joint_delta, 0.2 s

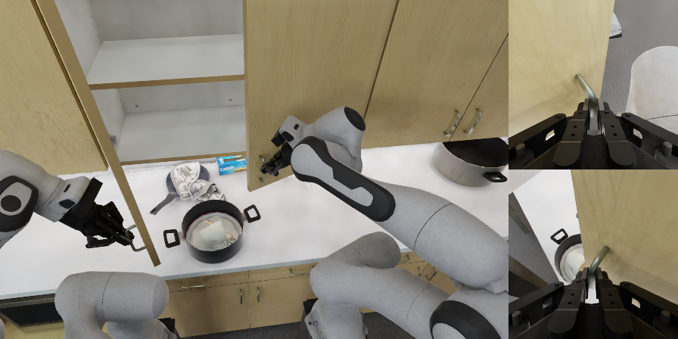R joints 23 -62 -4 -164 27 133 -95, 317 -118 453, 35 55 -76, 84 -54 0, 8. L joints -9 -83 31 -158 -9 73 47, 123 272 447, -12 -63 -77, -98 18 0, 8. Camera -373 10 1149, 70 -9 -71, -13 -99 0

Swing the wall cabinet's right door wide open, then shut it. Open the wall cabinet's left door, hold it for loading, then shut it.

R487644557563517614578492 L500500500500500500500492
